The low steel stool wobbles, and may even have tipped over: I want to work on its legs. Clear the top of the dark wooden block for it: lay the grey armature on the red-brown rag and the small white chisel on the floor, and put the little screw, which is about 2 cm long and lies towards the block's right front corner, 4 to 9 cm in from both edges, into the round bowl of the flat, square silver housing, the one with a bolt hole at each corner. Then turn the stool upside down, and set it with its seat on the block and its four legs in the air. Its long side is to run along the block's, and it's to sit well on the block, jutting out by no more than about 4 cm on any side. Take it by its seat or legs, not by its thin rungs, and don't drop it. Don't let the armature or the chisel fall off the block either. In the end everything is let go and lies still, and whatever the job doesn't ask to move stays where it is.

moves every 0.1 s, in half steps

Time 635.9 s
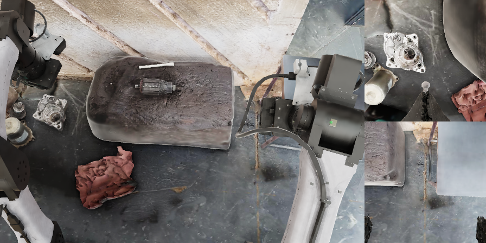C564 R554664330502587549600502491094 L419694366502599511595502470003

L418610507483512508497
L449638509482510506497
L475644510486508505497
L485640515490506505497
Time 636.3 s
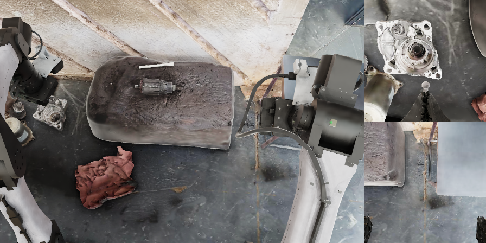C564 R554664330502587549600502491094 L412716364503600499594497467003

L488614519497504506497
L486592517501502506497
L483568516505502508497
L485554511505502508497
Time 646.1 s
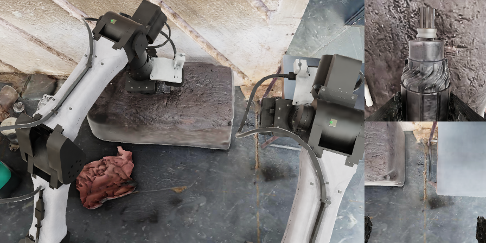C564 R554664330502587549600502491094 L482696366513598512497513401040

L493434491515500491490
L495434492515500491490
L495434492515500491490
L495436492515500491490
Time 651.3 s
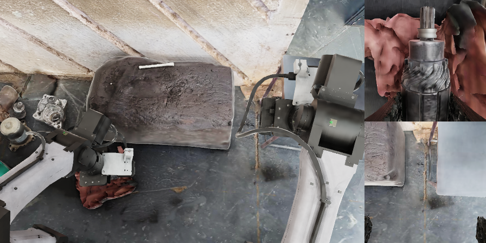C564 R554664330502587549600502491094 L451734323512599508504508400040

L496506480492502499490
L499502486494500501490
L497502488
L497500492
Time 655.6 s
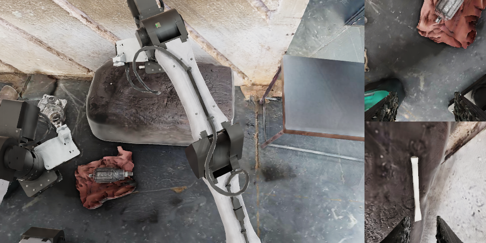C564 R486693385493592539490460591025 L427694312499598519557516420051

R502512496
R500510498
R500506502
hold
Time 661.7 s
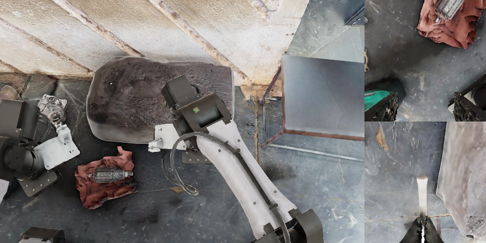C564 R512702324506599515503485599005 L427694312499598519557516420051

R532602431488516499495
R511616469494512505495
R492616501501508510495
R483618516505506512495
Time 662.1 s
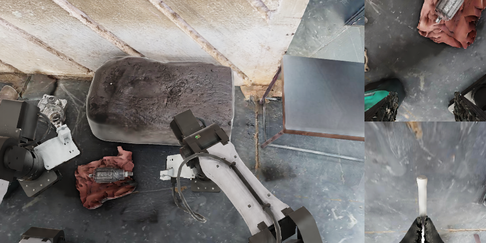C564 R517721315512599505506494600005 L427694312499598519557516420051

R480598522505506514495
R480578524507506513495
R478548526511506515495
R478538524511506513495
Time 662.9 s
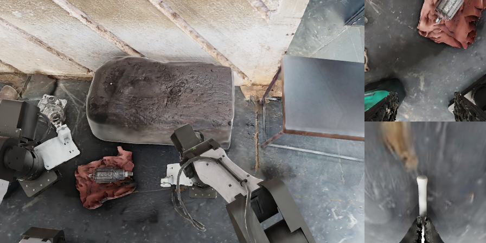C564 R516740316510599506506493600005 L427694312499598519557516420051

R490492505503506508495
R490492505501506508495
R490492505501504508495
R490492505501504508495
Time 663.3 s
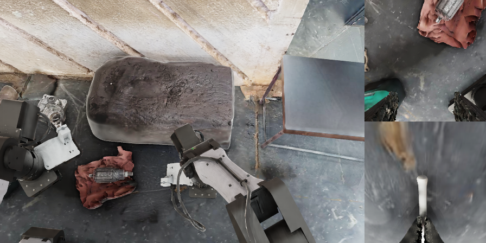C564 R516740316509599506507493600005 L427694312499598519557516420051

R490492505501502506514
R490492505501502506511
R490492503501502506509
R496492504
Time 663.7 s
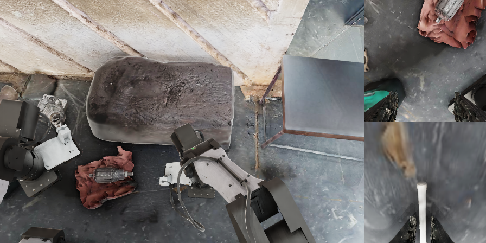C564 R514740316506600506508494599016 L427694312499598519557516420051

R501492506
R503492506
R501468506501492494500
R498446504501486488500
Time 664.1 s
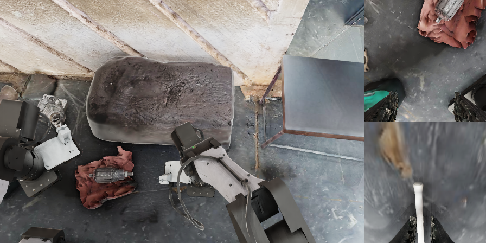C564 R514739318505600506509493599016 L427694312499598519557516420051

R506432501503510506500
R521434490504536524500
R530452481504560540500
R528470481503576552500
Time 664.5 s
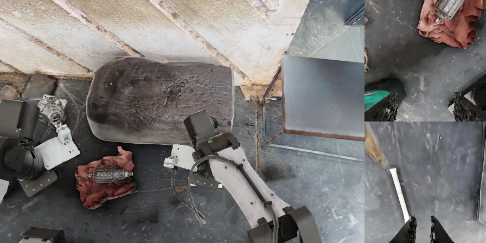C564 R516727322493599516529487595016 L427694312499598519557516420051

R520492476497580560505
R512498483500580566505
R508490499507582572508
R507484509513582573505
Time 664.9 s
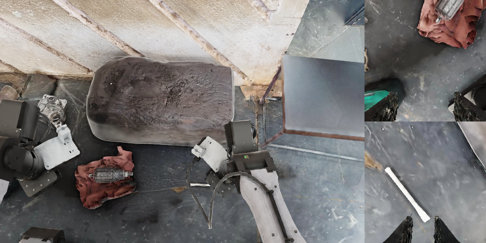C564 R523725319473593525570501571023 L427694312499598519557516420051

R512480517515582575508
R516478521517580577506
R522474524519578579509
R526470526523576578506
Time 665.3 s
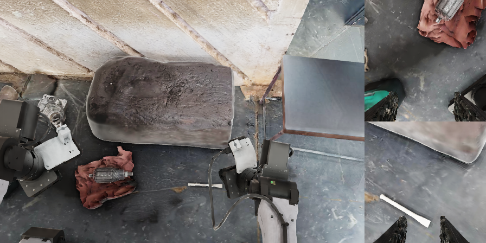C564 R529723320460578548591527532033 L427694312499598519557516420051

R535464527527574580510
R543460528531570579508
R557454527536568581512
R566448524537564581508
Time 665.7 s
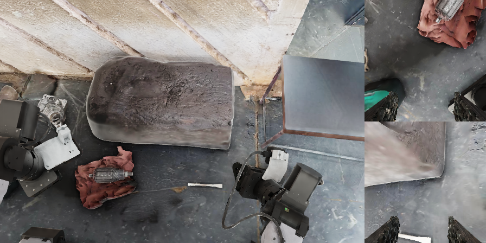C564 R540720322463555574581559497047 L427694312499598519557516420051

R578438519541558579513
R584430514543552574510
R589424508542544566512
R591426502540538561507
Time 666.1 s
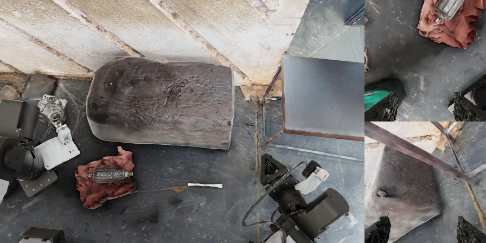C564 R556712323478529593549586485063 L427694312499598519557516420051

R592428498533530555500
R592430494531524549500
R592428496528518542500
R596422499525514536500
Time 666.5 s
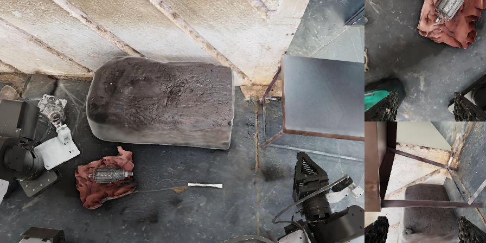C564 R573707322491514599513598487064 L427694312499598519557516420051

R599414507525508528500
R604410513524506520500
R581428513519504514500
R561442509515502509500
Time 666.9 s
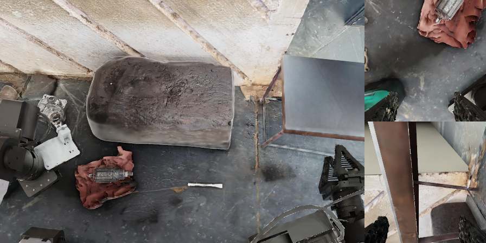C564 R589697324495504600495600496064 L427694312499598519557516420051

R531458505512500501500
R514474503508500495500
R502486502505500493500
R500490500503500492500
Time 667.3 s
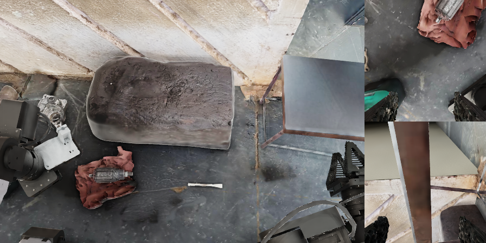C564 R592694324495501600492600499064 L427694312499598519557516420051

R500492500503500492500
R502494500503500492500
R502496500501500492500
hold
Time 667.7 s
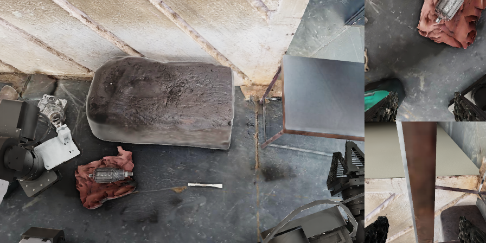C564 R592693324495500600494600500064 L427694312499598519557516420051

hold
hold
R503498516501504492500
R507496532501508488500
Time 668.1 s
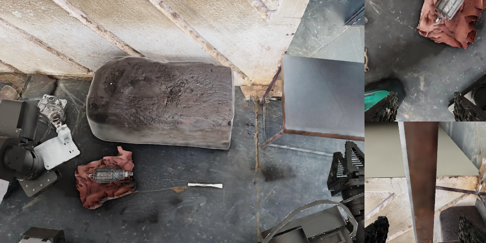C564 R592693324494500600497600500064 L427694312499598519557516420051

R510494547503512488500
R518496561503518490500
R524500564502522496500
R530502564500526498500
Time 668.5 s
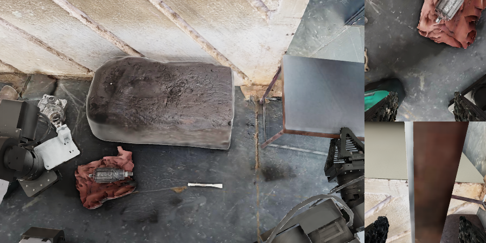C564 R591692333496499600503600502064 L427694312499598519557516420051

R533502557500528500500
R533506551498526504500
R529512533497522506500
R526514518497518506500
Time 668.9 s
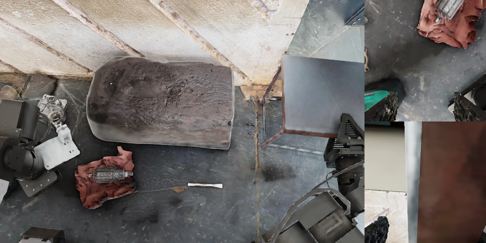C564 R593691340503498600504600502064 L427694312499598519557516420051

R521512508496514504460
R515512507496510504460
R511512505496508504460
R509498505500508498472
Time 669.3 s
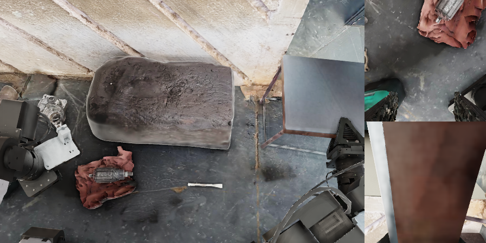C564 R594693340506500600501600500028 L427694312499598519557516420051

R509498505500508498472
R508498503500506498472
R508478501499504492490
R506458501499502486490
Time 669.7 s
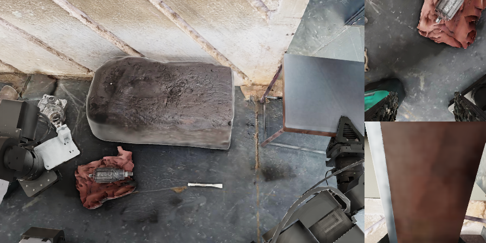C564 R594693341507500600500600500028 L427694312499598519557516420051

R502422500498498476490
R498386498497496466490
R493366495497496462490
R486348495500494458490
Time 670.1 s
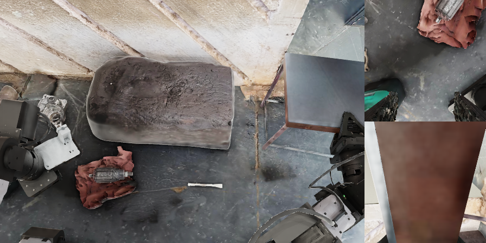C564 R595689342507512599497599488028 L427694312499598519557516420051

R486360495508492457490
R486354497510492457490
R484344499508490457490
R482348500514490457490
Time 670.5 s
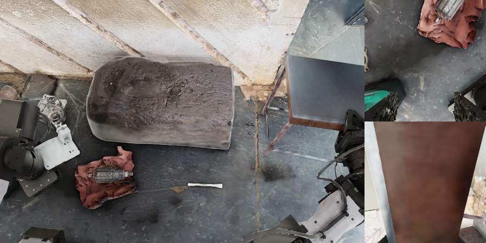C564 R596686341509524597493597476028 L427694312499598519557516420051

R480356500520488456490
R476350504520486456490
R476352506522484456490
R478354506526484455490
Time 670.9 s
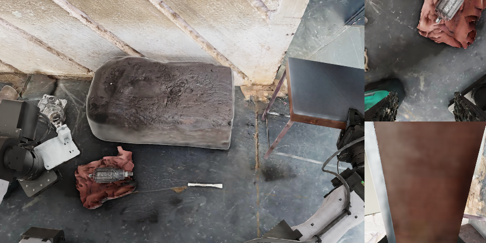C564 R596685341509532594491595469028 L427694312499598519557516420051

R478358504532484455490
R478358504534482453490
R478358506534482453490
R478358506534482453490
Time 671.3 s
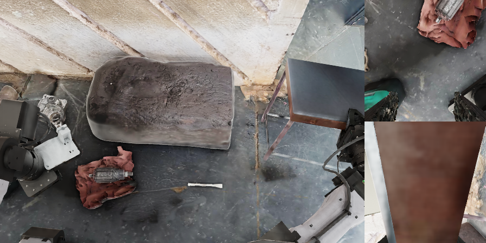C564 R595684340509534594491594467028 L427694312499598519557516420051

R479350508526484457490
R481352512528484457490
R485356515530484457490
R486350521526484457490
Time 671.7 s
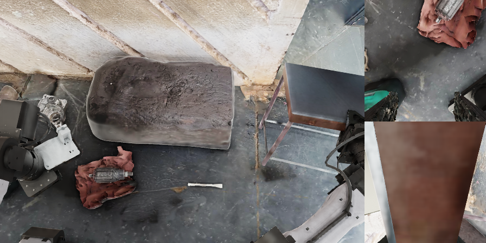C564 R594683339509541591489591460028 L427694312499598519557516420051

R486352523528484457490
R488354525532482457490
R489352529529484461490
R491354529531484463490
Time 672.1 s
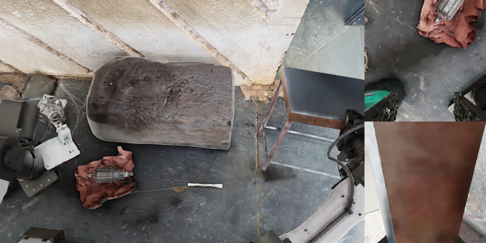C564 R593682338510548587490587452028 L427694312499598519557516420051

R493356531535482463490
R491362535527482467490
R490368541516484472490
R488376545504484478490
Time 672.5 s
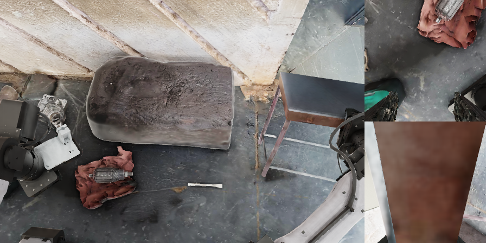C564 R590677337510558581491582443028 L427694312499598519557516420051

R493396551501484484490
R494426549495486490490
R496452545490490497490
R495474539484492501490
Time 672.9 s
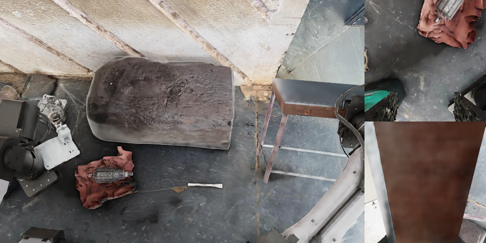C564 R587674339506572569494569428028 L427694312499598519557516420051

R495482537482494504490
R493488535482494504490
R491492535482494504490
R495484537496496502490
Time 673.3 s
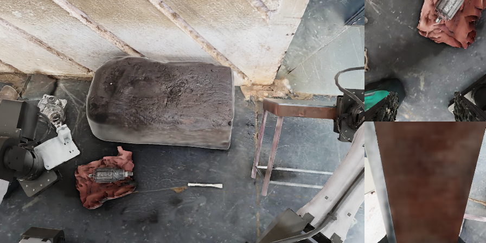C564 R585677339501586551494551414028 L427694312499598519557516420051

R495488533496496502490
R494494527496498504490
R496498526494498505490
R496500526499500506490
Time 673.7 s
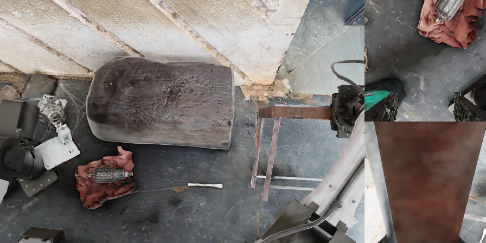C564 R583679339499591542497542409028 L427694312499598519557516420051

R494500525496496500490
R492498521491490495490
R490494521491488493490
R494488521495484486490
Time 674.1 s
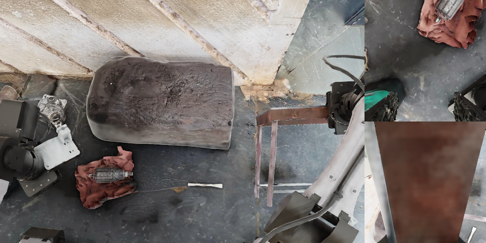C564 R582679339500594535503535406028 L427694312499598519557516420051

R496484518498484482490
R501488516501490486490
R505492516503496492490
R509492515506502497490
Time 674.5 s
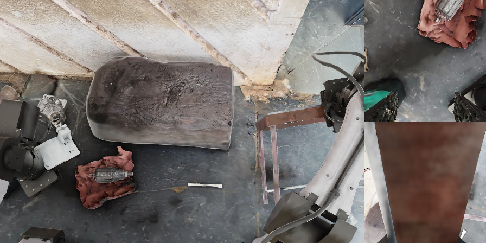C564 R580678339503595532515532406028 L427694312499598519557516420051

R511492515506506497490
R509492515508508499490
R510492517508508499490
R510492517508508499490
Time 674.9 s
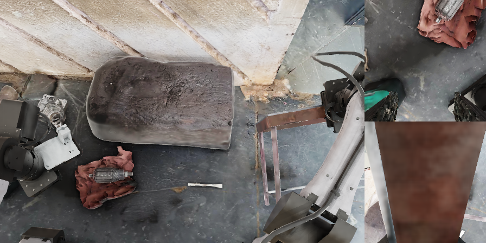C564 R580678339503595532516531406028 L427694312499598519557516420051

R510494517508506499490
R509496515506506499490
R507498513506504499490
R507498511
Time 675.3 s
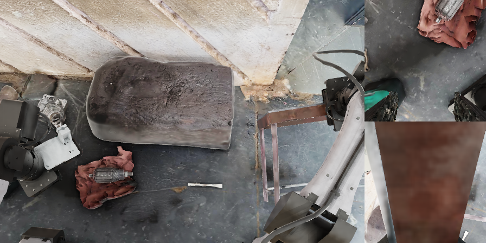C564 R581677340504594533513533406028 L427694312499598519557516420051

R505498510
R503500508
R502500504
hold
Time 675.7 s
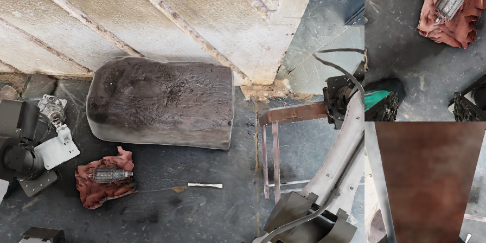C564 R581677341505594535513534407028 L427694312499598519557516420051

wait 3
R495506494494488497490
R493512489489478491490
R492516479482466484490
R491520471478458478490
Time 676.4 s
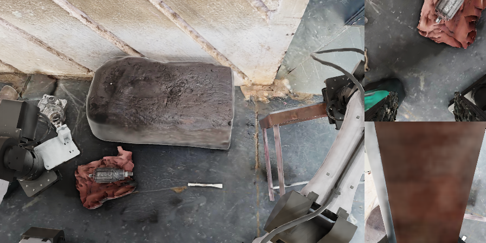C564 R581678341505594534521532408028 L427694312499598519557516420051

R489526463472452474490
R490530455468450475490
R489534447464450475490
R488536439460450476490
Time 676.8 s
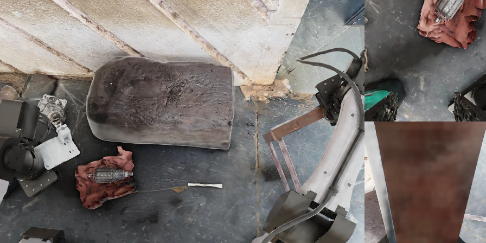C564 R581679341508595531542525413028 L427694312499598519557516420051

R488534435457448474490
R490530431457448474490
R490528431457448474490
R491524428457448474490
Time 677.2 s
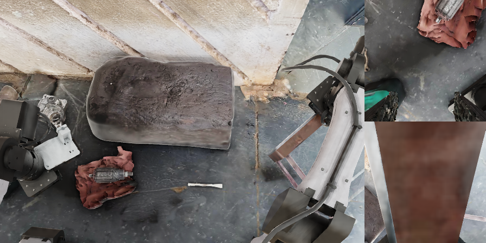C564 R579683339511597523566510426028 L427694312499598519557516420051

R493518424457450472490
R493514422457450470490
R493508420459450468490
R495502418459448466490
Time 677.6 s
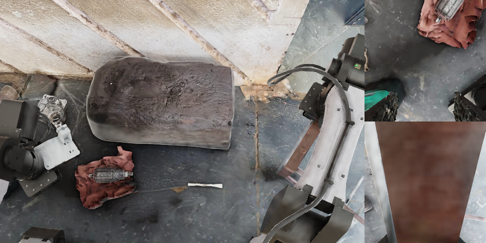C564 R578687338514598516583497444028 L427694312499598519557516420051

R495490418463448465490
R497482418464448461490
R497476418468450459490
R497474418470450457490
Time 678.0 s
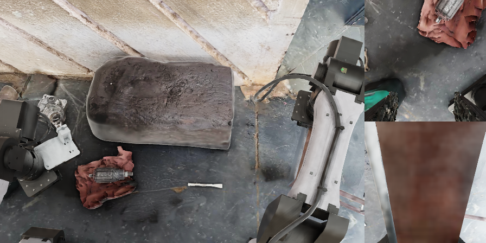C564 R574686335520597514594486468028 L427694312499598519557516420051

R497472422472452454490
R499470428476452452490
R500468436481454449490
R503466444487456447490
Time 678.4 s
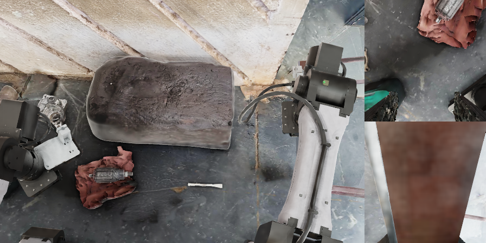C564 R569683332525595517597477490028 L427694312499598519557516420051

R503462449493458442490
R506458455499462440490
R508454459507464439490
R511450465510468439490
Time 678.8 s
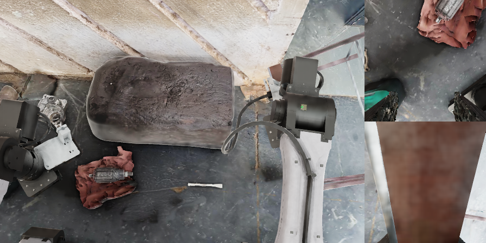C564 R560680328531590530591463517028 L427694312499598519557516420051

R514446473518472438490
R514442481524474438490
R515442491533478439490
R514438499539480440490
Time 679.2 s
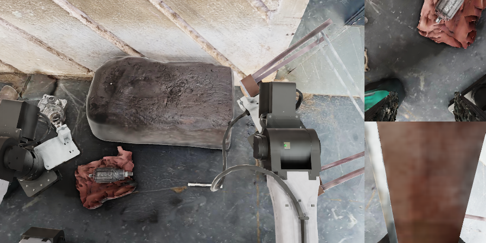C564 R553677324532583545579450535028 L427694312499598519557516420051

R513434509545484442490
R512428517551486443490
R509422527557488447490
R505416538564492452490
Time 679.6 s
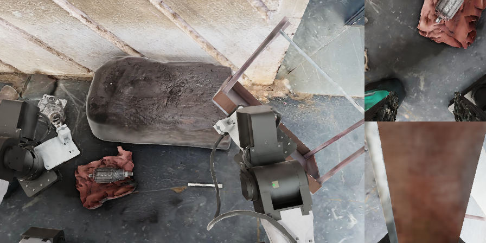C564 R546676323530575559565439546028 L427694312499598519557516420051

R498412548570494455490
R491410559575496461490
R480408568579498465490
R472404573582500470490
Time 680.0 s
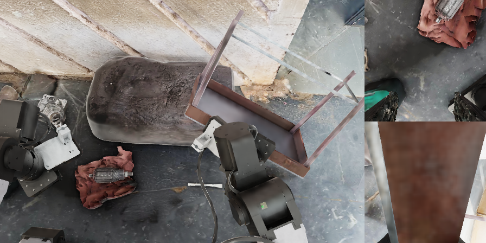C564 R535677326521563575542425551028 L427694312499598519557516420051

R492398565578510479490
R490396565581516485490
R488394565581520489490
R485400560579522491490
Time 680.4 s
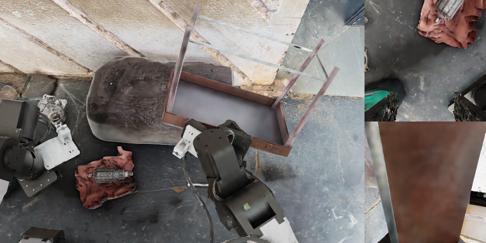C564 R525679332513551585527416546028 L427694312499598519557516420051

R475404560578522495490
R470408563578526499490
R477408558577530503490
R475412555575532507490
